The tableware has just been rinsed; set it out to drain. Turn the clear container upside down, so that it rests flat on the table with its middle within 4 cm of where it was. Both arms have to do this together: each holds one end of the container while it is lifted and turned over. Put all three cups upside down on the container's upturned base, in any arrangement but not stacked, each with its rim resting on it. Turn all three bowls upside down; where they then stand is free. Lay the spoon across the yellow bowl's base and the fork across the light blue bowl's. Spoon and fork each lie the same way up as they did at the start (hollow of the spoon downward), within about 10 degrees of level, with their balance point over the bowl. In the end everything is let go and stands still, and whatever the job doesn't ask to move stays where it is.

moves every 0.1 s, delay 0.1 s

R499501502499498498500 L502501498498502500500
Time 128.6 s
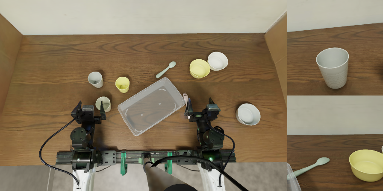C571 R562677306494507600600504505093 L438683304496514599599510502093

R498502504499495497500 L504502497497504501500
R495503510498489493500 L508500493494509502495
R492504515498483490500 L513495490493514503495
R486510517496478487494 L519487488493518504494
R481511516496473485494 L524481487495522505500
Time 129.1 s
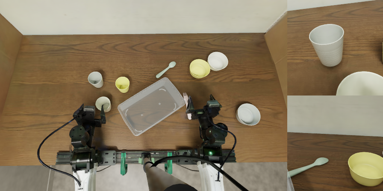C571 R563678311487510599599497514091 L440690300503530595599510493088

R479508516498471484493 L525486487493524505494
R479501517501470484500 L526488486492525505495
R480492518505470484495 L527488486492526505494
R483488519507471484500 L527486487493526506500
R485488520508472483495 L525487487494525506494
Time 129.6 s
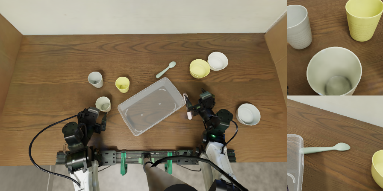C571 R558687317459523588588485545082 L447693294526550583594508466079

R486488521509472483500 L522487488494524506500
R488490521509473483495 L520488488494523506494
R489490521510473483500 L519488490494523506500
R491491521511473483495 L519489490495523505494
R492490522512473483500 L519490490495524505500
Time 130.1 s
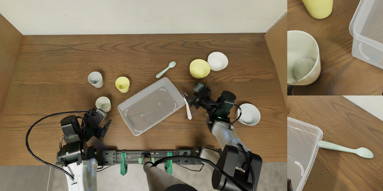C571 R553690325437534570565475571074 L454695287543566562581501442070

R492490523513473483500 L519490490494523505494
R492490524514473483500 L519490491494523504500
R491491525515473483494 L517491492494521504495
R489493525515472484494 L515493492494520504500
R490494525515473484494 L511493496497516504500
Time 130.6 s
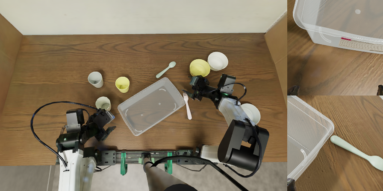C571 R551693331425547547535469588067 L462696280554577534562491422062

R491495525515475486500 L507492500500511503500
R494494522515480488500 L504491503502507502500
R495497519513483490500 L502490505503505501500
R496498516510486491500 L502489505503503501500
R496499515509488492500 L501489505503503500500
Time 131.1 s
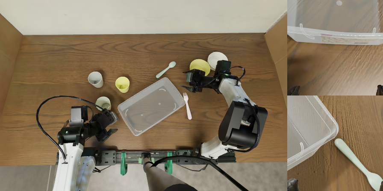C571 R548694337421553531508459591064 L463697278555579527555489417062

R496499515507489493500 L501489506503502500500
R497499513506491494500 L501489506504502500500
R497499513506491494500 L501492505503501500500
R496500512505491495500 L501495503
R497498511505494496500 L501497501
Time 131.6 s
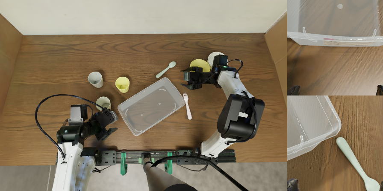C571 R547695340422558524495456590064 L463695280555579528554492417062

R498498509504496498500
R499496507503498499500
R498495507503498500500
R498495507
R498495507
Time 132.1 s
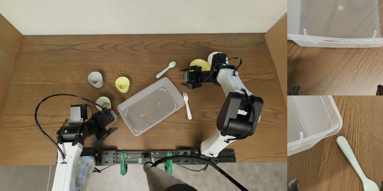C571 R547696341423559524492454588064 L464694280555579528554492416062

R498496505
R498498502
hold
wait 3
R498509498 L506507501
R496519495501499500500 L511514503
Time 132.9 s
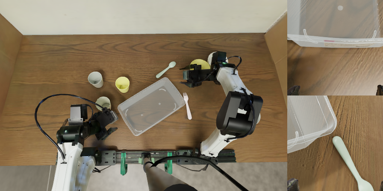C571 R547695342423559524491453588064 L464694280555578528553493415062

R493532487 L514527503
R491543478497499499500 L514542497493496501500
R493535479496499500500 L507538494491495501500
R494534479496500499500 L503538493490494502500
R495536479 L503540497491494503500
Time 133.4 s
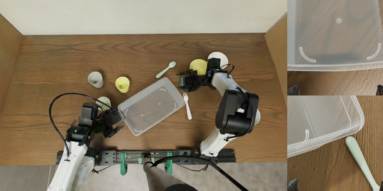C571 R544706339423559524488450586064 L471701284557576530551496414062

R494536477497500498500 L504545496491495503500
R495532477495500498500 L503548494490495504500
R498522484496501498500 L501542493491495504500
R500514489496502498500 L499536492492495504500
R501510492497502498500 L495527491493495503500
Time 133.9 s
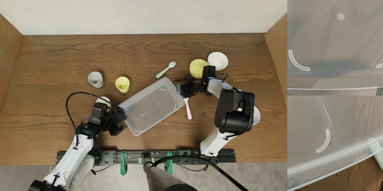C571 R542714334423559523487450585064 L475713286556578527551493415062

R501509492497502499500 L494520491494496503500
R497508488495501501500 L497512495497498501500
R492506483493500503500 L500506499500499500500
R486502480492498505500 L504501502502500498500
R481499477491497507500 L507497506504500496500
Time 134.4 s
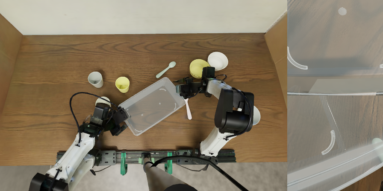C571 R542715333423559522487450586064 L476714286556579527552492415062

R480499477492497507500 L507496506504500496500
R477497475491496509500 L509493508505500495500
R474496472490496511500 L511490510506501494500
R471495470490495512500 L512488512507501493500
R469495468489495513500 L513486512507501492500
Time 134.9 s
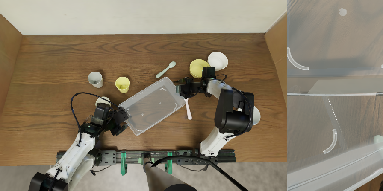C571 R542715333424561523486451586064 L476714287556578529552495415062

R469495468489495514500 L514484512507501492500
R469495467488495514500 L515483513507502491500
R468495467488495514500 L517481514507502490500
R468495467488495515500 L518479515508502489500
R467495466487494516500 L517479514508502490500
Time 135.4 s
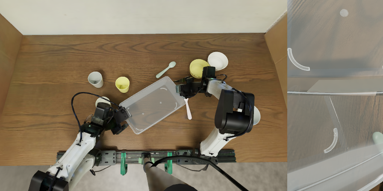C571 R543715334426563524485450585063 L477714288556577531552497414062

R466494465487494516500 L516480512507502490500
R465494465487494517500 L516481510506502490500
R465494465487494517500 L516481510506502490500
R465494465487494517500 L515481510506502490500
R465494465487494517500 L515481510506502490500
R465494465487494517500 L516481510506502490500
R465494465487494517500 L516481510506502490500
R465494465487494517500 L515481510506502490500
R466482464487495518500 L514468513505505488500
R467469464487495519500 L512455515505508486500
R469460464485496519500 L510439520503511480500
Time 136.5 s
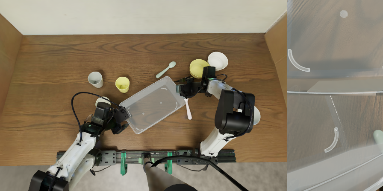C571 R543715332426564522485454587063 L476713287557578527550493414062

R472452471487498518500 L510427527505513475500
R473449476486498518500 L513424529504514470500
R473449478485499519500 L515427525503514466500
R472450481485499520500 L516433521500512464500
R471450482485500520500 L516438518498509464500
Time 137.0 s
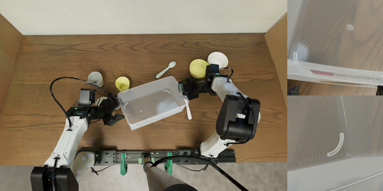C571 R545707326428569511486471595063 L473693296574565518543475414062

R471450485486501520500 L515443517496506465500
R470452486486501521500 L513448516493503466500
R470456486485502522500 L510455514490499469500
R470460488485503522500 L507462513488497473500
R468467485483504523500 L504469511486495477500
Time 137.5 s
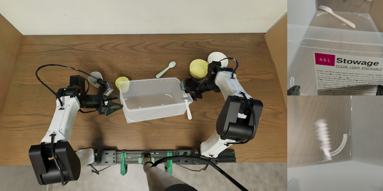C571 R546700319428569496488493599063 L474676302591539512532450420062

R467471483482505523500 L501475510484493480500
R466474481481506523500 L499483507481491484500
R465476480481507523500 L497489504479491487500
R464479478480508522500 L496495500475490489500
R463482474477509522500 L495499498474490491500
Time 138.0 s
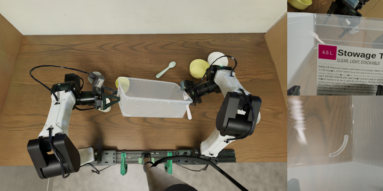C571 R542698310421559483493519598063 L472667306596522518529430435062

R464483475476510522500 L495504495473490492500
R465484477476511522500 L496508491473491493500
R467483480477513521500 L497514489473492494500
R469482483477515520500 L498516488473492494500
R471479487477517519500 L499518487473493493500
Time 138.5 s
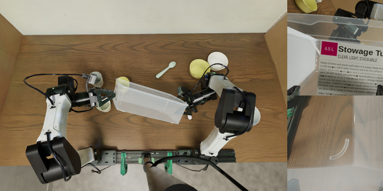C571 R536700297415543471495548588063 L467666307594520527530414458062

R472478490476519519500 L499520486472493493500
R475477493476522518500 L500523488472493492500
R477477495476524517500 L501525488471493491500
R481474497476526516500 L503526487469493489500
R484472500477528514500 L505526487468494487500
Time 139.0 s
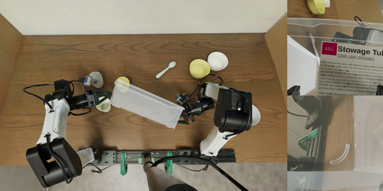C571 R531699285408527470499573569063 L463671308592520535528406482062

R488470504479530512500 L508526486468495486500
R492468509480532511500 L510524486467495485500
R494467513481533510500 L512524484466495484500
R496467515481534510500 L514522482464496483500
R499467517480534510500 L516519478463496484500
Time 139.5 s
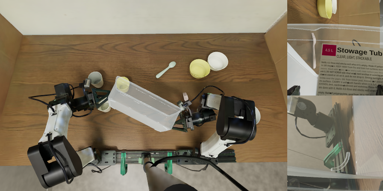C571 R529693277403520483510588546063 L461679310589522540520402508062

R501468519480534510500 L518517476464497484500
R503469520478533510500 L521511472465497484500
R505470520477531511500 L523507470466498483500
R507472519475529512500 L526502466466498484500
R509476517474526512500 L529498463468499484500
